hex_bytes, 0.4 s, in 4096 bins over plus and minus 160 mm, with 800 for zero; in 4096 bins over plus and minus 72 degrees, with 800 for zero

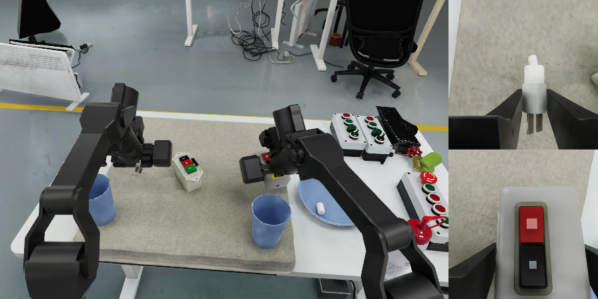R 127 541 525, -16 79 59, 97 1 26, 65. L -211 538 532, -1 91 42, 100 0 1, 18. Camera 605, 1 67 74, 100 -2 0

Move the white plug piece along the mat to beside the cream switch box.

79F57C99A8587EC7815CB7CD7A8A2F8017D97FEF25
